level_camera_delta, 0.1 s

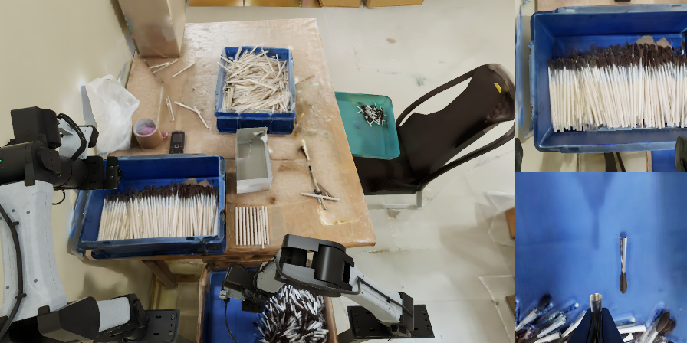R -19 1076 206, -18 98 -1, 9 3 100, 5. L -358 596 376, -1 88 48, 100 -1 4, 98. Camera 950, 1 84 55, 100 -1 0

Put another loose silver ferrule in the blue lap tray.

R476535502503498507495 L500500500500500500501
